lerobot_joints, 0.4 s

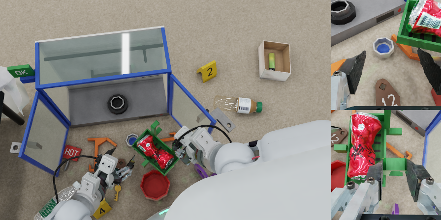R joints -13 45 -73 113 78 -15 46, 351 -34 168, 48 32 -82, 55 -83 -1, 27. L joints 48 -38 39 -89 -40 -8 -6, 380 130 100, 61 -54 -58, -66 -75 1, 68. Camera 103 66 1172, 34 -9 -94, -25 -97 0
{"right_j1.pos": -12.6, "right_j2.pos": 45.0, "right_j3.pos": -72.8, "right_j4.pos": 112.8, "right_j5.pos": 78.3, "right_j6.pos": -14.9, "right_j7.pos": 45.8, "right_grip.pos": 27, "left_j1.pos": 48.0, "left_j2.pos": -37.8, "left_j3.pos": 38.5, "left_j4.pos": -89.2, "left_j5.pos": -40.0, "left_j6.pos": -7.9, "left_j7.pos": -5.9, "left_grip.pos": 67}

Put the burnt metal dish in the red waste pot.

{"right_j1.pos": -19.4, "right_j2.pos": 32.8, "right_j3.pos": -73.7, "right_j4.pos": 123.8, "right_j5.pos": 73.7, "right_j6.pos": -10.2, "right_j7.pos": 50.1, "right_grip.pos": 0, "left_j1.pos": 45.5, "left_j2.pos": -54.9, "left_j3.pos": 27.8, "left_j4.pos": -84.1, "left_j5.pos": -49.5, "left_j6.pos": 9.0, "left_j7.pos": -25.4, "left_grip.pos": 84}
